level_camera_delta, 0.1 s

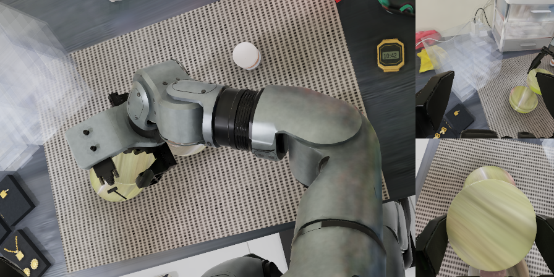R -346 698 41, -58 74 -34, -46 4 89, 75. L -509 546 -67, 11 27 96, 99 -3 -10, 82. Camera 771, -33 94 8, 94 33 0

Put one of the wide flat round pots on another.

R494510497505497497489 L500500500
